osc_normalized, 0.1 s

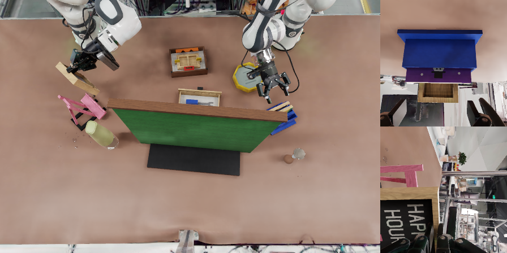R 340 -471 255, 54 -81 -23, 16 -17 97, 8. L 414 417 119, 82 39 -41, -43 90 -1, 85. Camera 870 30 1042, -34 -1 -94, 0 100 -2

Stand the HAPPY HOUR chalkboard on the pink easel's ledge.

[0.015, -0.005, -0.012, 0.000, 0.000, 0.000, 0.99, 0.000, 0.000, 0.000, 0.000, 0.000, 0.000, -1.00]
